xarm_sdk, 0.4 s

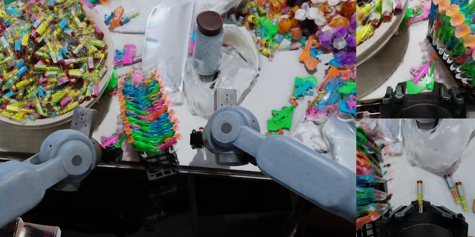R 602 9 12, 32 16 -93, 9 -99 -14, 8. L 567 233 11, 43 -5 -90, -12 -99 0, 57. Camera 112 24 1093, 46 4 -89, 9 -100 0
right.set_servo_cartesian([602.1, 8.7, 12.0, -171.3, -19.0, 2.3])
right.set_gripper_position(69)
left.set_servo_cartesian([567.0, 232.9, 10.8, 179.9, -25.7, -6.9])
left.set_gripper_position(468)

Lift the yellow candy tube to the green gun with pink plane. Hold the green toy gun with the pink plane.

right.set_servo_cartesian([597.2, 7.0, 27.7, -171.4, -19.0, 2.6])
right.set_gripper_position(0)
left.set_servo_cartesian([562.2, 230.1, 4.8, 179.8, -24.7, -7.5])
left.set_gripper_position(129)
